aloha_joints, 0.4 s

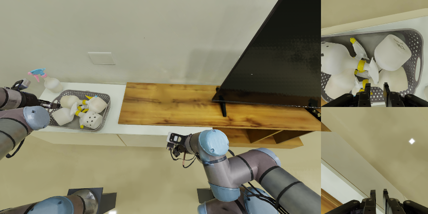R joints 104 -117 151 -140 -82 -25, 248 -112 522, 24 20 -95, -66 75 -1, 14. L joints 100 -99 130 -144 -101 24, 446 512 616, 43 -13 -89, 27 96 0, 24. Camera 75 1 1177, 53 -4 -85, -4 -100 2
[1.746, -1.736, 2.260, -2.513, -1.762, 0.416, 0.28, 1.817, -2.041, 2.644, -2.447, -1.436, -0.439, 0.17]

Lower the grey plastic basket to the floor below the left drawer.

[2.089, -1.573, 2.179, -2.264, -2.178, 1.428, 0.27, 1.817, -2.041, 2.644, -2.447, -1.436, -0.439, 0.16]
